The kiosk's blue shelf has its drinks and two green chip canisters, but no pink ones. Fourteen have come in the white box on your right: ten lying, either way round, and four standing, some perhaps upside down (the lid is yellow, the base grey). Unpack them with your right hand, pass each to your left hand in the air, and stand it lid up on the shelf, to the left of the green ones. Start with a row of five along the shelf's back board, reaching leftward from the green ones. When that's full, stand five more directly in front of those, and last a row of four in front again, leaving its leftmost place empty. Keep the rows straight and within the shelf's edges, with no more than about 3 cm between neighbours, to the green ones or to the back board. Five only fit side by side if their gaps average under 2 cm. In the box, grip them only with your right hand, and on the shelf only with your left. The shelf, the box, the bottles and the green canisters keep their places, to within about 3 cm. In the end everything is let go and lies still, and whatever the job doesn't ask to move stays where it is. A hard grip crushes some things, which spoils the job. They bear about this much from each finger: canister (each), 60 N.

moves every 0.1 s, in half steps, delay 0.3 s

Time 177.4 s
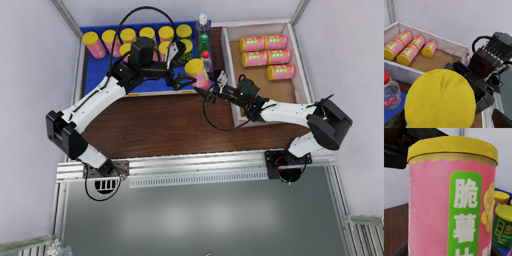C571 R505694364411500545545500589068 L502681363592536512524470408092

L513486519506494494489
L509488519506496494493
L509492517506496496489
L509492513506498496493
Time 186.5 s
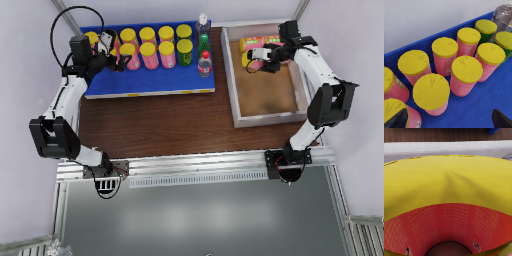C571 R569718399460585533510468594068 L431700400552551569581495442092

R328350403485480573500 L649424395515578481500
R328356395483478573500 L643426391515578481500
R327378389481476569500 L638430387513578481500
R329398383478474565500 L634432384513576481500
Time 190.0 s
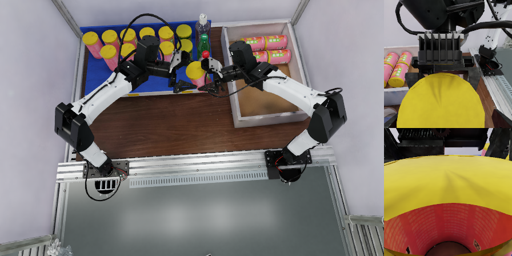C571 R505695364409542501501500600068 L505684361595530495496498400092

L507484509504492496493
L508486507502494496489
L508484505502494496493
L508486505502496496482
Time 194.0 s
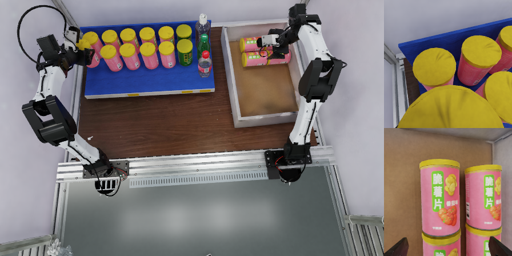C571 R585728423461589524492471595084 L384711413523558578596499473068

R519532487488502495500 L503532492494500498490
R517530487488502495500 L500522494
R515524487490504495500 L500512498
R509514489492502497500 L500504500
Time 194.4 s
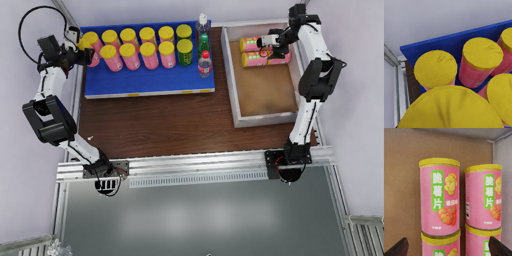C571 R585729423462589523491471595084 L384712413523557579596500473068

R503506490
R499504490
R498502494
R498502496
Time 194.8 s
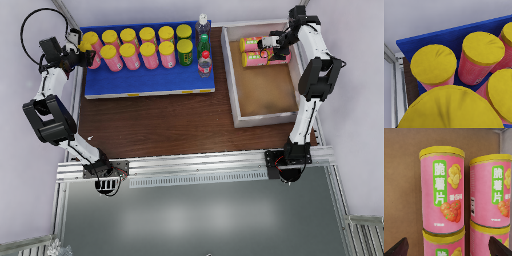C571 R587732423464591522492474596084 L385714413523557579596499473068

hold
hold
hold
R490524501 L504518504
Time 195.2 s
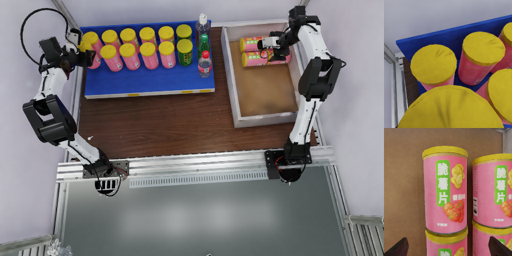C571 R587732422464591520492475597084 L385714413523557579596499473068

R480546503 L505534508
R467574508 L507546510
R458586523 L509548513
R454584533508500501500 L509534515
R453578537508500501500 L505522514
R467556520 L501510512506500502490
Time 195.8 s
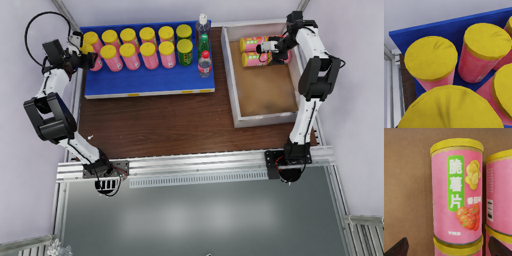C571 R587739420464592517492479598084 L385720413523559578596498473068

R477536511 L499504508
R487512511504502500493 L500500506
R489498511506502500493 L500496504
R489498509506500500491 L502498504
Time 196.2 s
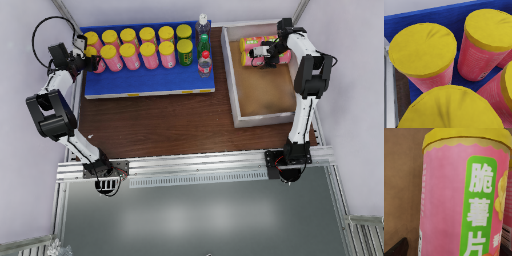C571 R582750423464591518492478597084 L386725414524559578596497473068

R490498505504500500495
R490496503502500500484
R490496501500500500487
R494496500500500500490 L502500500500498500514
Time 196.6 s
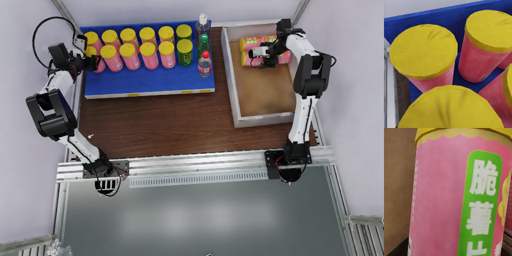C571 R582751424464591519492476597075 L386725415523558578596498473068

R494496500500500500491 L502500500500500500511
R494476498500500500491 L500500500500500500509
R496456494
R497420484 L495484482
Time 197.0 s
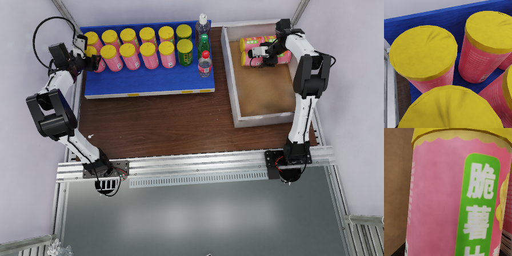C571 R581751424464591520492476597070 L386725415523557579596499473074

R497384478 L488466465
R505334456 L480426433
R510292443510500503490 L474386404
R497274428516504505490 L528364412502514496500
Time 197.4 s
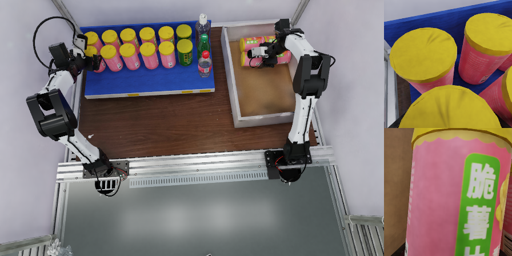C571 R580750423464592517492479597070 L386725415523557579596499473079

R483276417520508507490 L587368427505528492500
R437310420525518516490 L651400454503542486507
R395346425530526526490 L694422469501554482507
R364386427531532540490 L707430463501556480513
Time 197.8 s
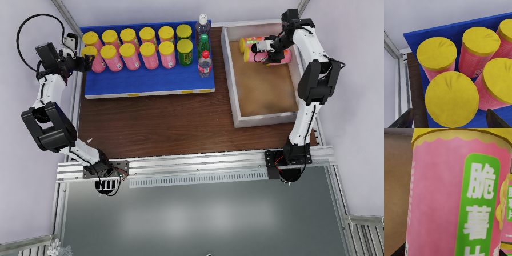C571 R580726414464591519493477597070 L384710405521556580597499474079

R356400441537538552490 L699424457501554478508
R363400451540540567490 L690414444504550476505
R368392457541540579490 L687408436504550476500
R371386454536534593490 L683408422504550474500
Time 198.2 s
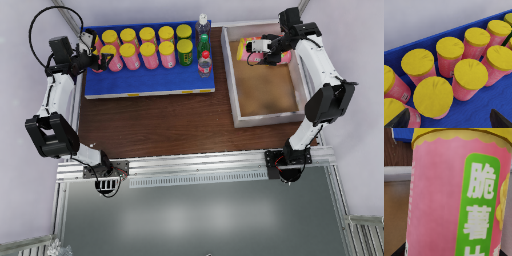C571 R564706397458585531503467594070 L412702402544553572587494451090

R371382450532530600490 L678412411502550476500
R373388444523522610490 L673416401500552476500
R376388438517514613490 L667416393498552476500
R376398438508506617490 L662418384498552476500
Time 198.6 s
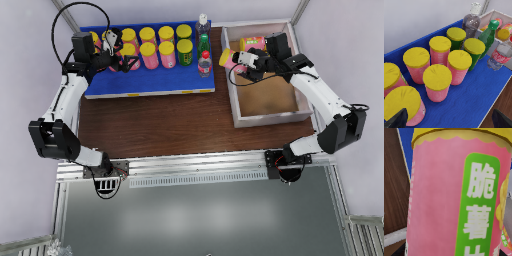C571 R544700382441567545526463589070 L442693394565548559571488431092

R372400440502500618490 L658422378495550478500
R372420466503498606490 L644428387495544480500
R372438490504500592490 L633428402497540480500
R399450515507504571490 L602442440501528484500
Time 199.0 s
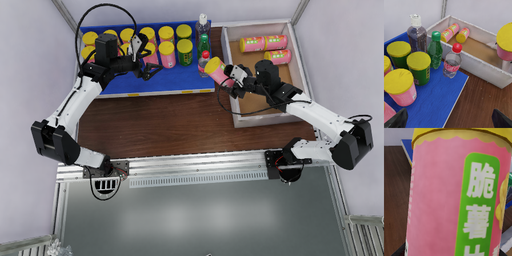C571 R528699368423542547541477588070 L466687381580543541552481417092

R428452525513506553490 L578460471501518488500
R472426528517510543490 L545476493501508492500
R492408526522510537490 L520480501500504494500
R499414518520508529490 L506472502502500494500
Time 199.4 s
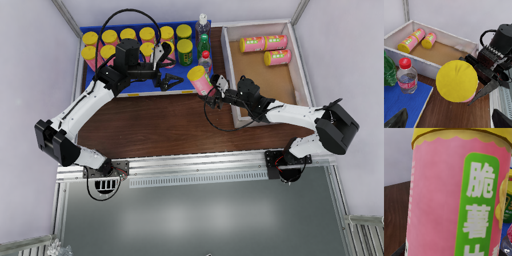C571 R507705360411519541541500591070 L489681364591537520530476408092

R499430514519506523490 L502470504504500494500
R499440514517504519490 L502470502504500494500
R501442514515504519490 L502472502504502494500
R501448512513504517490 L502474502504502496500
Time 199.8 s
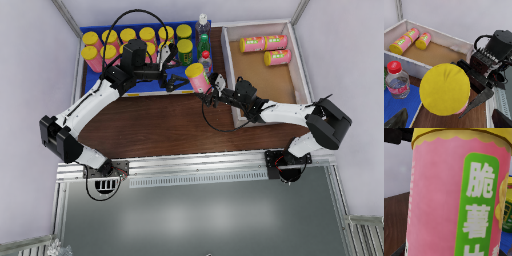C571 R505702362411510543544502590070 L493682363591537517528473408092

R501456512511504513490 L500482502
R499466510509502511490 L500492500
R499474508506502506490 L498504498
R498482504504500504490 L498510498
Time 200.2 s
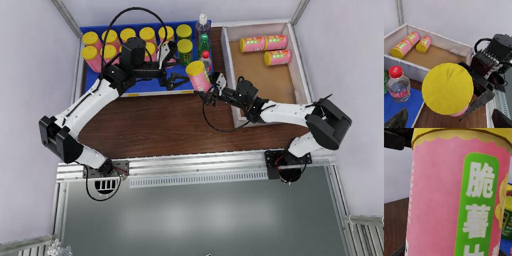C571 R505699362410505544544501590070 L494679364592535518528474407092

R498490504 L498508498
L498508500
L498508500
R500506502 L498508500
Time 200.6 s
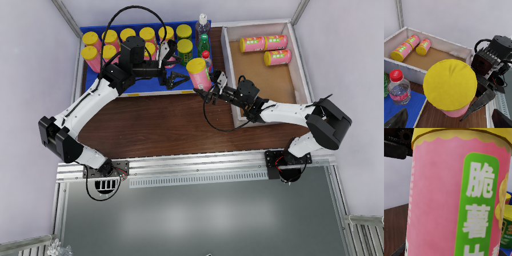C571 R504695363411499545545500589070 L494677364592534518527475407092

R502506502 L498506498
R502506500 L498504498
R500506500
R500506500
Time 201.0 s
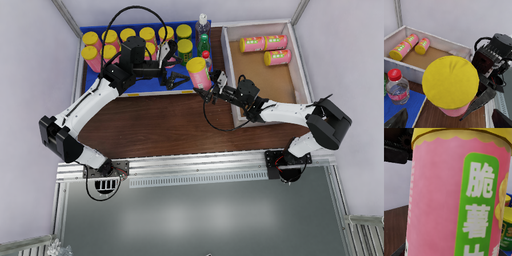C571 R504694363411499545545500589070 L494678363592534517527474407092

R500506500
R500506500
R500506500
R500504500
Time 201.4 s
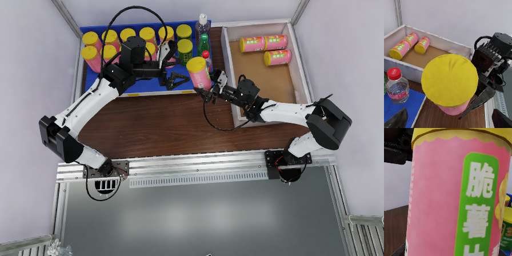C571 R504694363411499545545500589070 L494678363592535517527474407092

hold
hold
hold
hold
L504496502496500500500
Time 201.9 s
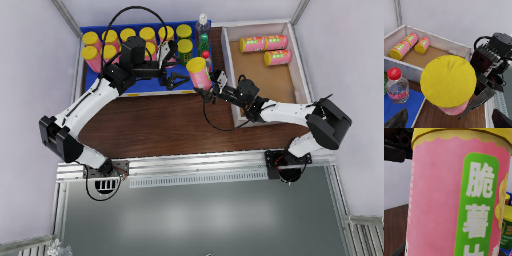C571 R504694363411500545545500589070 L494678363592535517527474407092

L508494505492502501500
L524494508488504503500
L539494513484506505500
L557502512484506505500
L572516507484506503500
L576522497486506501500
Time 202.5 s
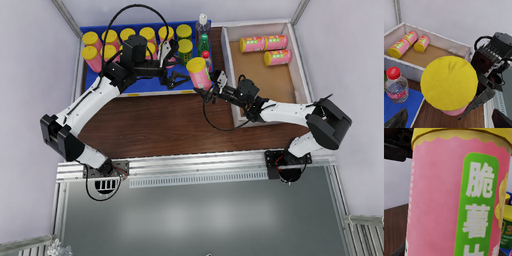C571 R504695363411500545545500589070 L494678364592536516526473407092

L574520499490502501500
L550504505496498500494
L529488510500494496494
L513480509502494496489
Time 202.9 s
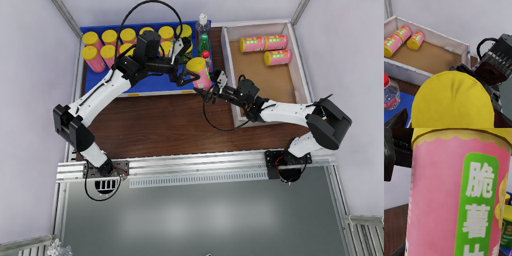C571 R504695363411500545545500589070 L504682366591540509523467408092

L509478509502494494493
L509478509502494494489
L509476509504494494493
L510478507504496494482
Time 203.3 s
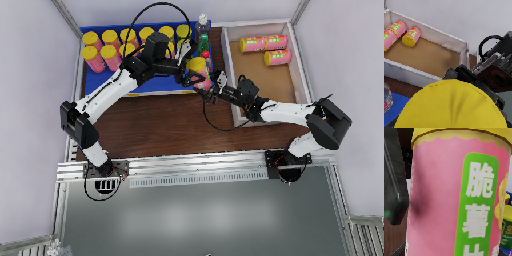C571 R504695363411500545545500589070 L508684365591541507523465409085

L508482505504498496486
R500500500502500500521 L506490502502500498490
R498500498500500500521 L504492502502500498493
R498502496500500500517 L504494500502500498493
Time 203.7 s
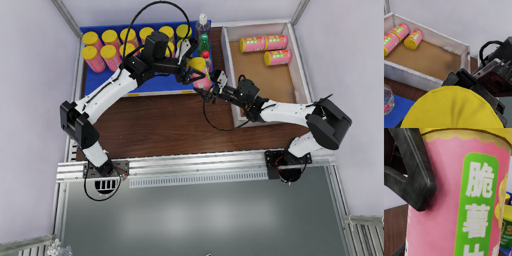C571 R505695364411500545545500589070 L508683366591540509524466409069

R498502496 L502500498500500500493
R521502485 L486498497
R544502475 L472494498
R589502452 L445498508502492504490
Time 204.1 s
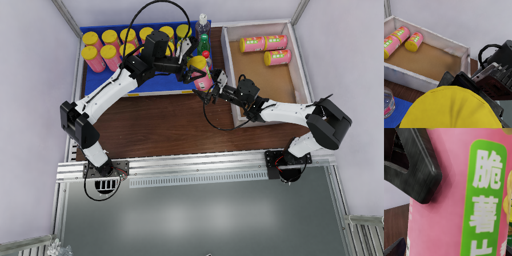C571 R505694364411500545545500589089 L509681367591539510525466409068

R631508432 L421502519503484508490
R627522490504512474500 L406520534505470516490
R603540555507524450500 L399536548509460523490
R570568623505534424500 L404554556508452527490
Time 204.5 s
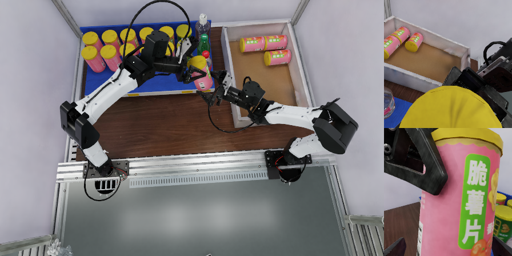C571 R511692360411497546546499589089 L508681367591539511525466409068

R554592652500536408500 L408572558508450531490
R562598654495532399493 L406578564508448531490
R579594647495528397493 L403572568512446529490
R601598637489524397493 L401562568516446527490
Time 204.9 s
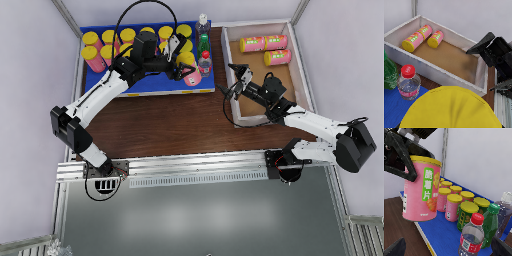C571 R527688366417500556556488582089 L499683373586543525540470413068

R618602626483518395500 L401556568518446525490
R637604609475512396500 L406556566519448523490
R648604594469508398500 L405560568519450523490
R662606571460500401500 L420562563517456519490
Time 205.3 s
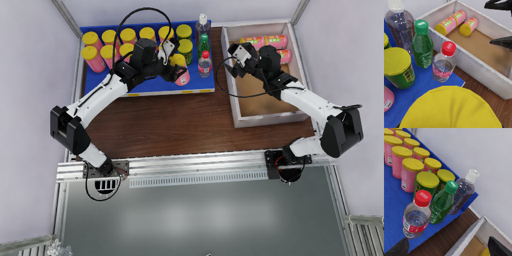C571 R536694395438533571558458570082 L487697382569556547565481427068

R669606553454496405500 L434564560513462515490
R678608530446488410500 L453558549509474511490
R684608512439484416500 L467558540506482506490
R687612490431478423500 L472546526502488504490
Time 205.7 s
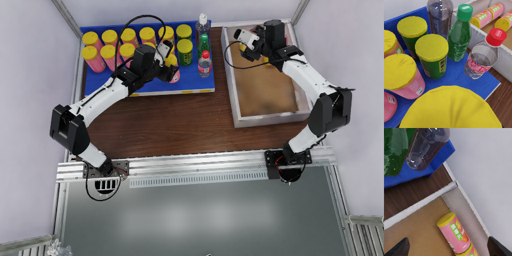C571 R556702416465560572541441569082 L478706390551558563580494440068

R686612474426474431500 L475530516502490504490
R665616459426472443500 L475518510500492502490
R646614447427472453500 L475518508500494502490
R598602446440476468500 L476520506498494504490
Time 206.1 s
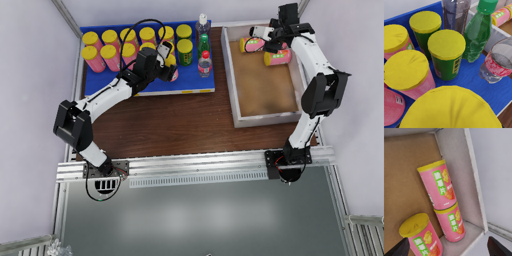C571 R584713427491581558517444581082 L476712394546557568584497445068

R559588452453482481500 L476522504498494504490
R527558456467488490500 L478522503498494504490
R510532463476492494500 L484516501
R504518466482496497500 L494506500
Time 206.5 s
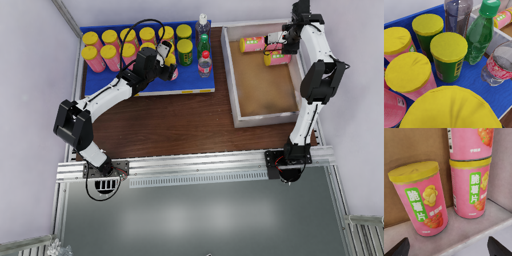C571 R604726428505593537501462593082 L476712395546556569584498446068

R504514468484498499500 L500496500
R504516468484500499500 L502494500
R502516468484500499500 L502496500
R504516470486500499500 L502496498
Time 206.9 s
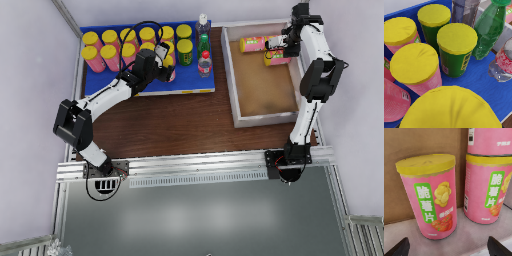C571 R607731427507595531494470595082 L473715396543558569586498448068

R504514476488500499500 L502496498
R503512482492500499500
R503510488
R500508494
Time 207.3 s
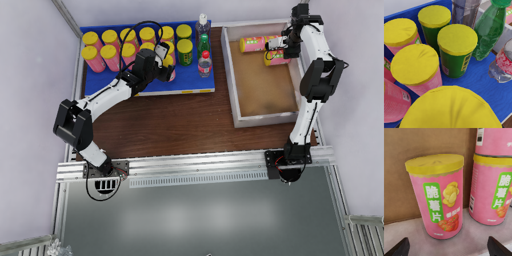C571 R607732424507596527493473596082 L473715396543558569586498449068

R500508496
R500508496
R500508496
R500506498
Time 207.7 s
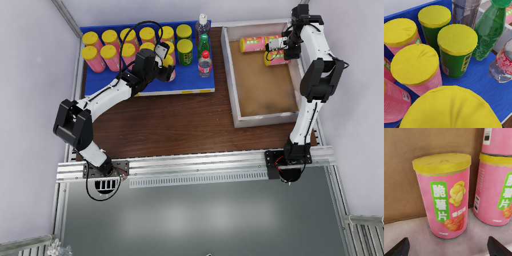C571 R607732423507596525493475597082 L473715396543558569586498449068

hold
R500498504
R500498504
R500498504
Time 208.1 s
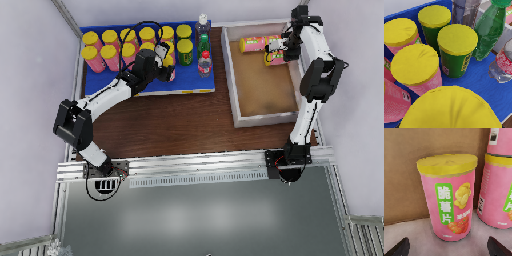C571 R607733422507597524493477597082 L473715396543558569586498449068

R500498504
R500498504
R500498504
R500498504
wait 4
R502520506500498498500 L500514506
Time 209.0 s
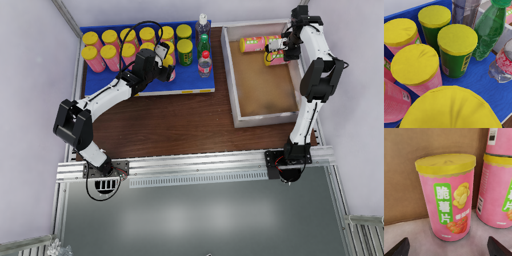C571 R607733423507597524493476597082 L473715396543558569586498449068

R503544512500494496500 L503528512
R505574520500492494500 L505540516
R508598525499490492500 L507554516
R508598527500492494500 L505566516
R508586529502494496500 L503570512494502504490
R506548524504496496500 L501558510496502504490
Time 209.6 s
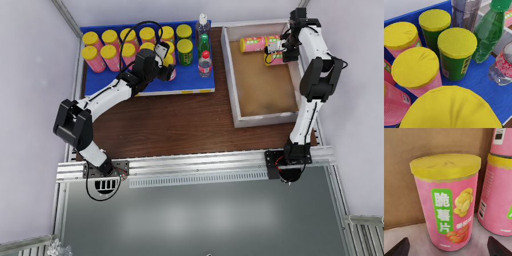C571 R607737424508597525492476597082 L473714396543556570586498449068

R505520518506498498500 L499544508
R503506510504498498495 L500534506
R502500504502500498495 L500532506
R502500500500500500493 L500532506
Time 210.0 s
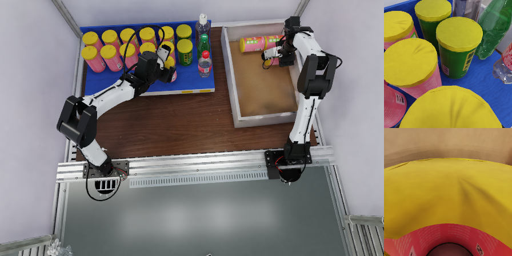C571 R608751427509597524488477597082 L474720398543557570586498449068

L500534504
R500502498500500500485 L498534504494502504490
R500502498500500500487 L498534502494502504490
R500502498500500500491 L498522500496502502514
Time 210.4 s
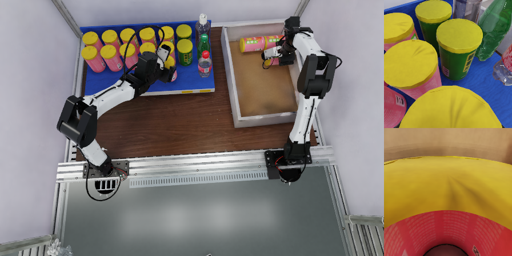C571 R609752428509596525488476596075 L474720398543556571586498449068

R498500500500500500494 L502508498498502500510
R498482496500500500494 L504498496500504500509
R497462492500500500494 L504500496
R479430485504500506504 L497490486
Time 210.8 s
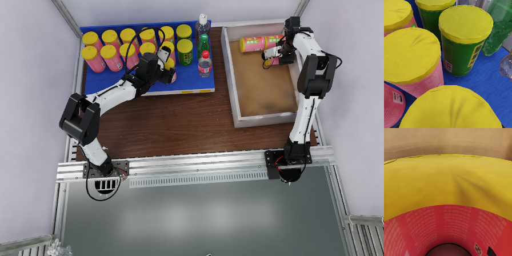C571 R609752428510596525488476596067 L473724399542558570586498450074

R461398477505502512500 L491476477
R416362472514502527500 L479452459
R374334470521506541500 L466426442
R334326467524506556500 L461400427
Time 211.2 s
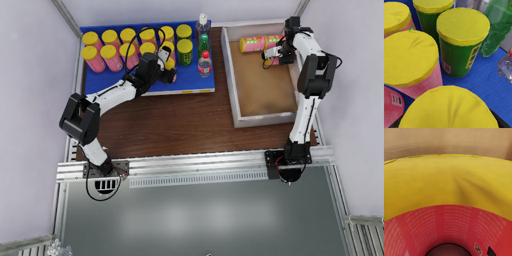C571 R609751427509597524488477597067 L474724399543557570586498448079

R311340454520504563500 L461388421498504500500
R310362440512502569500 L487408421494524498500
R316378428503504572500 L513432425490544497500
R323380418499502574500 L538444432492560493507
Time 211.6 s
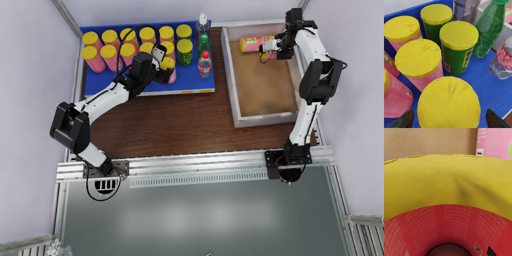C571 R599734424500595531493469595067 L471715394544556570585498448079

R325372410495500576500 L550440437497570490507
R326368401493496576500 L554430433503574484513
R326364395491494576500 L557418428507578478508
R329372383485490575500 L555412425512578477506
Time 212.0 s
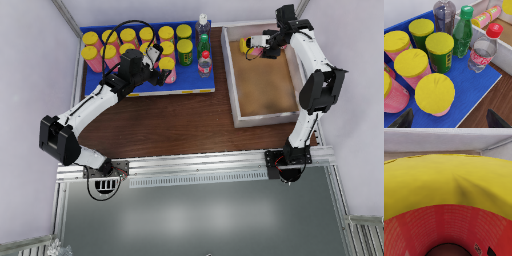C571 R574718416473589536502463593067 L470703385555555563577496437080

R333374379481486575500 L551410421514580475500
R336384371477482573500 L551410421516578473500
R340392365473480570500 L551416419516578471500
R339414359470478566500 L559436430512570475500
